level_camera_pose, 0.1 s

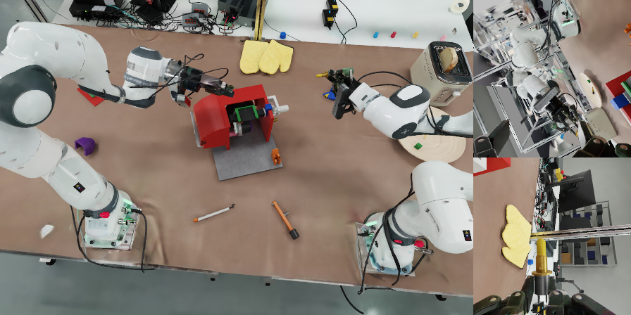R 362 812 746, -40 28 87, -6 -96 28, 18. L -3 766 626, 96 12 -26, 1 89 45, 79. Camera 1110, 1 90 44, 100 -1 0
R591703436460528587494404528018 L499692406596512474501589545079

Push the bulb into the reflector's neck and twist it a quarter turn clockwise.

R591703437461528588492404527000 L501687407590522463505579561079
